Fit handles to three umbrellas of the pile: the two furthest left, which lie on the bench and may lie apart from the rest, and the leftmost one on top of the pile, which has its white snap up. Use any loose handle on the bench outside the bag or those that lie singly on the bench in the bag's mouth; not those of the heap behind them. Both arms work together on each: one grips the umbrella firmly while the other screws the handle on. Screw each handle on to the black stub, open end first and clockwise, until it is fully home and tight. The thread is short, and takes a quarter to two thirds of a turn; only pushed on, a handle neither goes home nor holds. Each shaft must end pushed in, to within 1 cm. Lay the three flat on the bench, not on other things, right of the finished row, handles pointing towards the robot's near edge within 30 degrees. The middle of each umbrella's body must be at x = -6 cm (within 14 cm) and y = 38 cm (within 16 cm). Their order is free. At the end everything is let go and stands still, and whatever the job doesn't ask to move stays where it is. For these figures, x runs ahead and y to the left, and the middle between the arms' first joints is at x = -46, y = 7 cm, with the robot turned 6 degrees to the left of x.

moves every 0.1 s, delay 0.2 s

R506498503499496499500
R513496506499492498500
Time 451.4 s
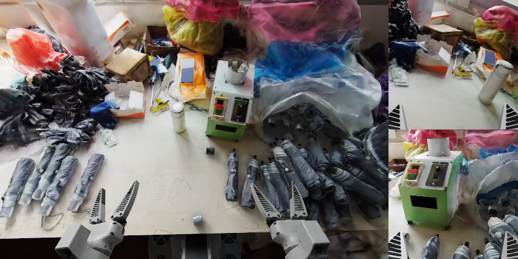C561 R566649281496537593600502504119e553609118 L441651279500537593593466514119e460608115

R519491511499487497500
R523489514498483496500
R522489517497482496500e569548544
R519489519497482496500e577533547
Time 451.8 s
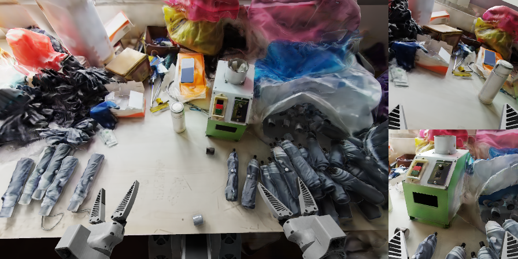C561 R574647283482541590598498520119e565620126 L441651279500537593593466514119e460608115

R513492517497483496471
R508494516497486496471
R503497514497488496461
R501498513497489497476
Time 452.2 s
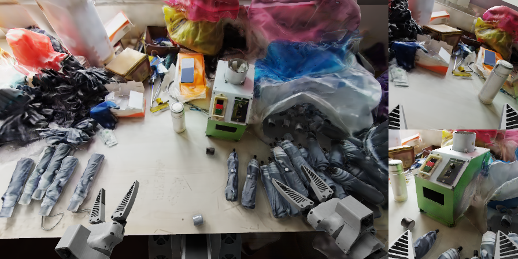C561 R580645289465546581591495542086e589630143 L441651279500537593593466514119e460608115

R495502516495487497481
R491506519494484496495
R482510522494482495500
R478513524494483495500
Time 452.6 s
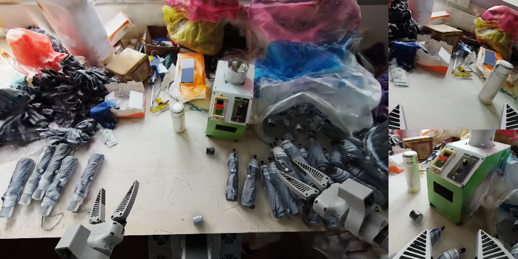C561 R578647294453553570581495558054e606629157 L441651279500537593593466514119e460608115

R486506518497489496500
R486506517499490497500
R478514518498488498500
R481512519498488498500
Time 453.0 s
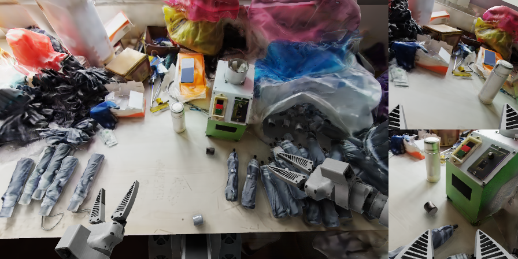C561 R569652301444560557569496572054e617624173 L441651279500537593593466514119e460608115

R483510521499488498500
R480513522499487498500
R481510522500488498500
R483507524501488498500
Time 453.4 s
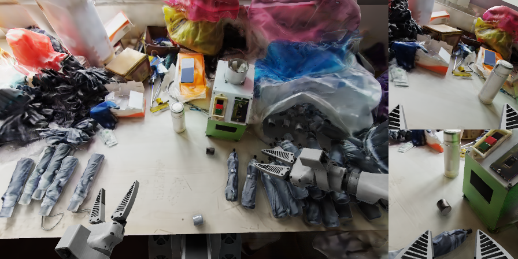C561 R560662306436563543555499583054e621621187 L441651279500537593593466514119e460608115

R481510525501487499500
R485506527502488499500
R485504530503489499500
R481507529503488500500
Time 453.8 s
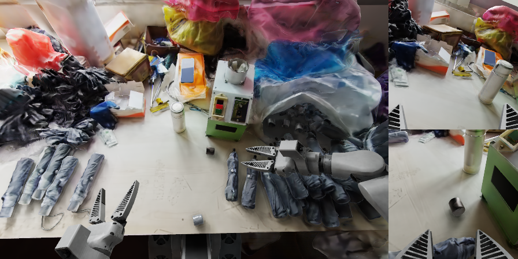C561 R551670311430565529539501592054e621620203 L441651279500537593593466514119e460608115

R480505527503488501500e483502545
R479505525502490501500e483499540
R482504524502492500500
R483505519502494500500
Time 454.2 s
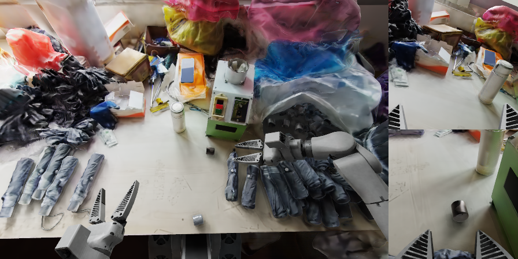C561 R544677318427566517524501597054e614622218 L441651279500537593593466514119e460608115

R484505514502495501500
R488505508501496501500
R489504506e500493510
R490505504e504491506
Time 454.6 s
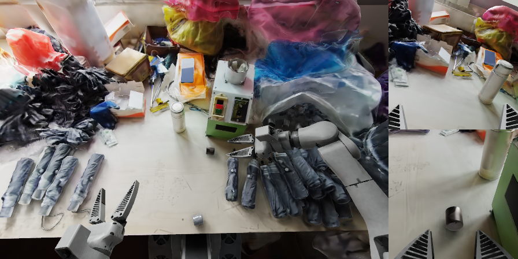C561 R538681323425565513517500599054e609622227 L441651279500537593593466514119e460608115

R498500508
R497501505
R495503502
R495503502
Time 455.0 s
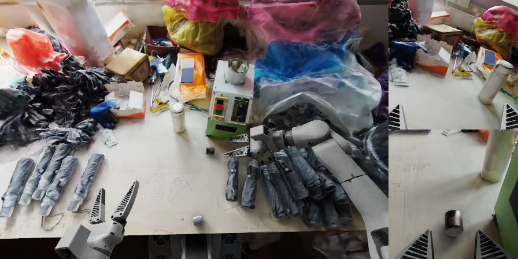C561 R535682324425565513516499599054e608621229 L441651279500537593593466514119e460608115

R496504502e503494504
R496504502e504493504
R500499506
R500498504
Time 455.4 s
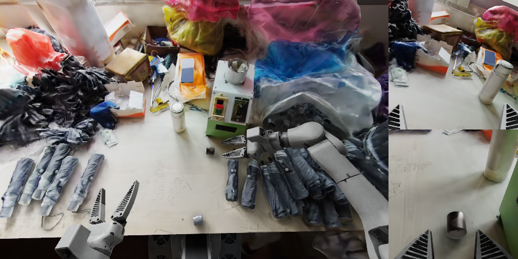C561 R533685324425565512516500599054e608621229 L441651279500537593593466514119e460608115

hold
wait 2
R497499501500499496500
R495499501499499491500
R493497503498500486500 Le480497496
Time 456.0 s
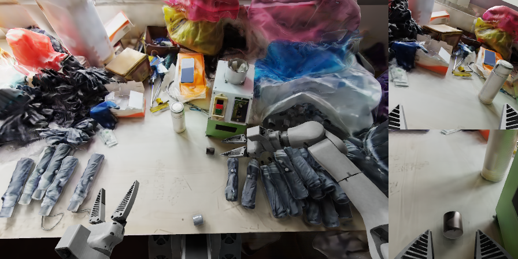C561 R532685324426566512515499599054e608619231 L441651279500537593593466514119e459608115

R492496504497501482500 Le473496495
R489494505497500481500
R488491506498500482500e487479532
R487490505498500482500e483476535 Le475496497
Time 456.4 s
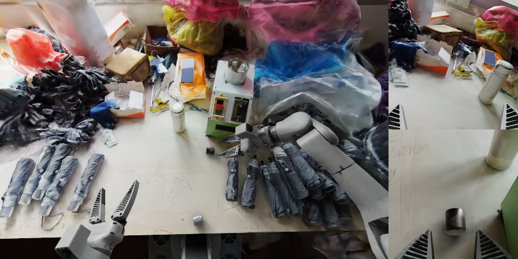C561 R530686324444582509515500599054e606615238 L441651279500537593593466513119e453607114

R489487510499500481500 Le468494497
R487486509499500482500
R486488507498500482500
R486490506498500482500e459467538
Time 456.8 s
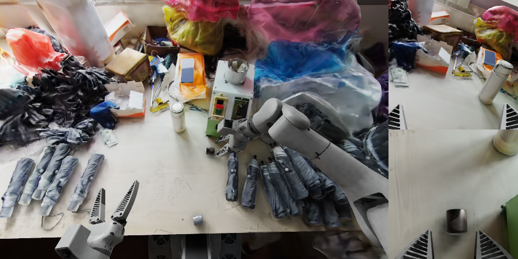C561 R526686324468594505515500599054e597607250 L441651279500537593593467513119e448606113

R485488508498500482500e454462536 Le477495500
R487500512500500485500 Le475495500
R486516509500500488500
R492530502499500493500
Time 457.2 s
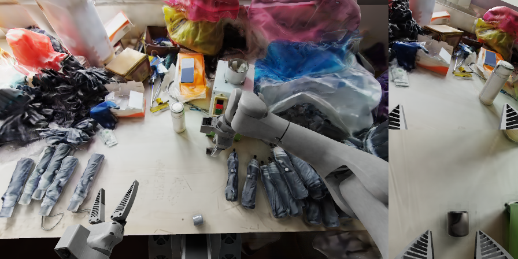C561 R522686326492600502515499599054e582599261 L441651279500537593593466514119e445605113

R494530500
R498526499e495503499
R499519498e498498501 Le488497500
R500503504501500500460 Le488497501
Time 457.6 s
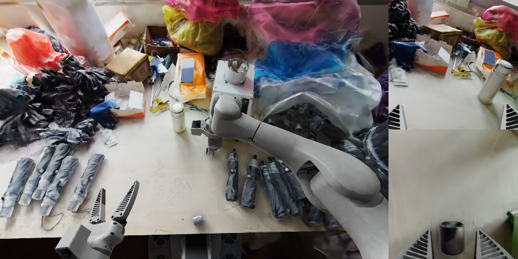C561 R520698325498600500515500599054e572600263 L441651279500537593593466514119e442605113

R499499502501500500460
R499499501500500500465
R500499500500500500466
R500498500500500500466e502492503
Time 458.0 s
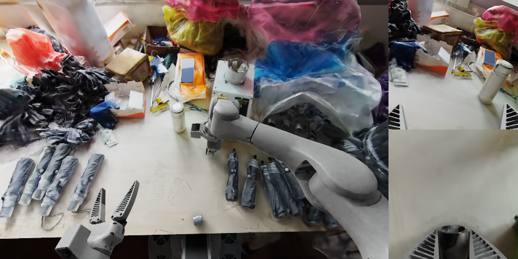C561 R520699326498600501515499599035e572599263 L441651279500537593593466514119e440604113

R500497499e503490503
R502483503 L503500500e491498501
R501472502 L506500501501501500500e489498501
R503465501 L509500501
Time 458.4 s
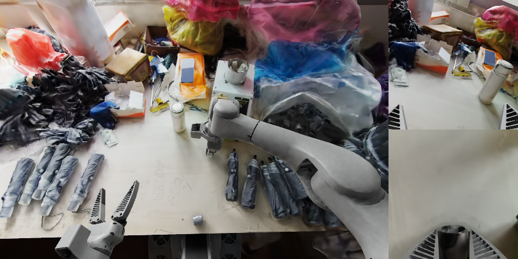C561 R520697326498600501514499599035e573596264 L441651279499537593593467514119e439604113

R503462501 L507500501501502500500
R503460502 L505500501
R503474502e505474505 L503500500
R502474500499503502490e506474504 L504500501501501500494
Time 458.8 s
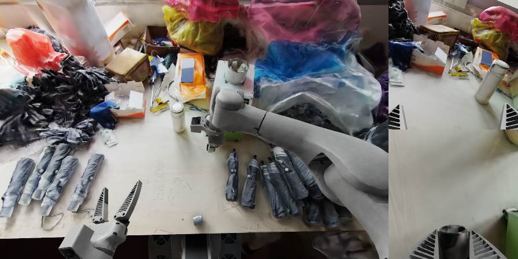C561 R520683326498600501514499599035e575588266 L444651279501536593593466512119e436604113

R499464502499504503490 L505500501501502500494
R499461501499504503490 L506500501e492499502
R494475495497508507490 L507499501501502501500e491500502
R491488491494513511490 L511500501502502500500
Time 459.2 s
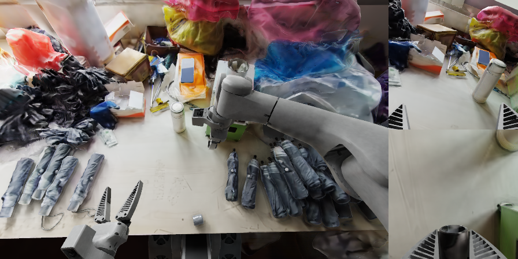C561 R520672325495600499518502598035e578581267 L445651279503535594593466510112e436604114

R493499488492515511490e512503496 L513501501502503500494
R494503488492515511490e513504496 L514500502502503501493
R494499493493515511490 L515499503502503501492
R493499491493515511490 L514499503503503501500
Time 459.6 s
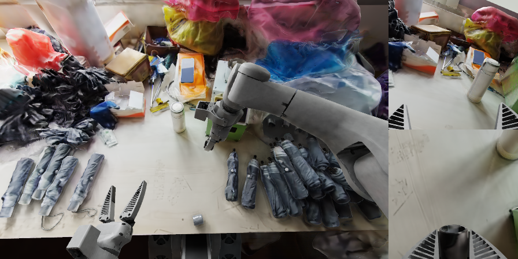C561 R515668320478597491534516593035e582581266 L450652279506533594594466506105e434604114

R494502488492515511490 L514499503503504501494
R494503487491515511490 L515499503503504500500
R494504487490515510490e514515491 L515498503503503500494
R493505487490515510490e514514491 L514498503503503501500
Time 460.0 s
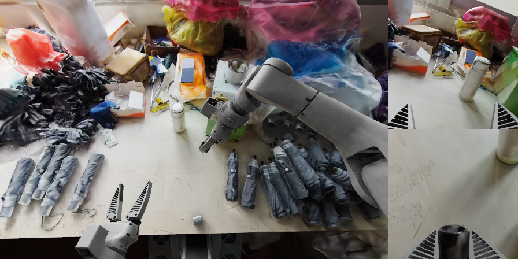C561 R510666317460591488548531582035e587586264 L455652280510530595594466501097e432606115

R494501492492515510490 L515498503503503501494e492506506
R494501491492515510490 L515499503502504500500
R494504487491514510490 L515499503502504501493
R494506486490514510490e519518483 L515499503503503500495
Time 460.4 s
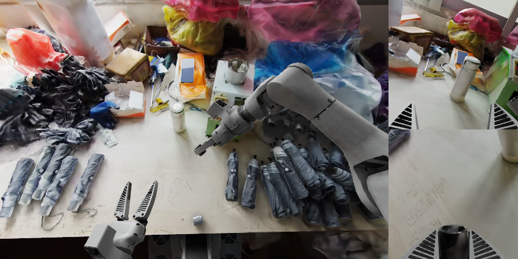C561 R505664313444582488557548567035e592593260 L460652281513527595594466497089e431608117

R493505487490514510490e523513482 L515499503503503500494
R494500496492515510490 L514499503503503501500
R493499495492515510490 L515498503503504501494
R493501493491515510490 L515498503503504501500
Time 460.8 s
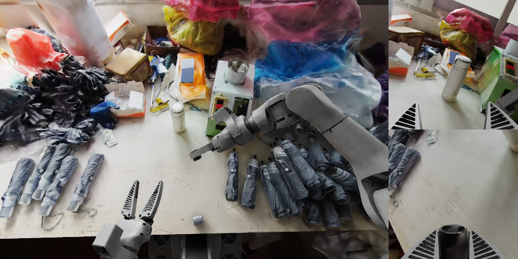C561 R501663308430571490559565548035e600600253 L466652282517525595594466492080e429610119

R492501494491515510490e525509475 L516498503503503501493
R492500495491515509490e524506474 L516498503503503500500
R493498497492515509490 L515498503503504500494
R492498495491515510490 L515498503503504501500
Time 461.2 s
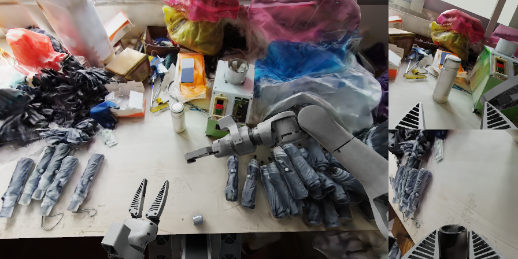C561 R496661306419559497556579527035e608605244 L472652283521522595593467487070e429612120

R491498495491515510490 L514498503502503501495
R491498495491515509490 L512498503502503500500
R491498495490515509490 L510499502502502500500
R492498496491513509490 L509499502502502501500
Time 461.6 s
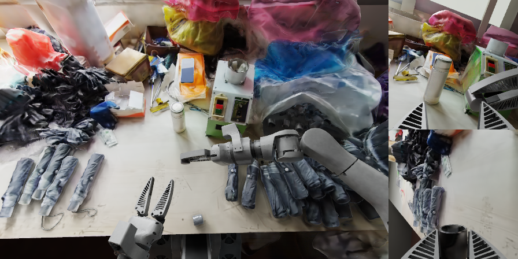C561 R491658304412547507547588505035e615608233 L476652284525519595593468482063e428614122

R496500498495509506490 L506498502
R495498498495507505490 L506498502501501500495
R494496499495507505490 L506499501501501500495
R495497499496507505490 L505499501
